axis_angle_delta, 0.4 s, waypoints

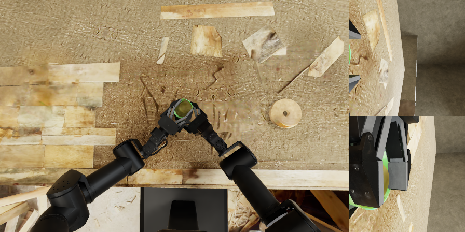R 384 -2 35, 69 67 -27, 70 -72 0, 68. L 389 -13 97, 76 -65 -3, -65 -76 0, 51. Camera 289 -8 875, 8 5 -100, 0 -100 -5

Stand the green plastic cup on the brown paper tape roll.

right position: 0.1 -0.2 -0.1; rotation: -0.52 0.48 -0.71 0.3; gripper: 5.4
left position: 0.0 0.0 2.7; rotation: 0.99 0.13 0.03 0.1; gripper: 4.9
